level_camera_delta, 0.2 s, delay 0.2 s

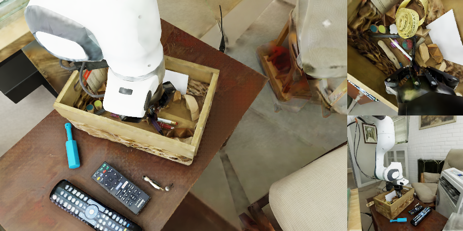R -57 510 254, 2 100 0, 84 -1 54, 9. Camera 545, -1 89 45, 100 1 0

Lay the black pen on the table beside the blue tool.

R500490500500500500491
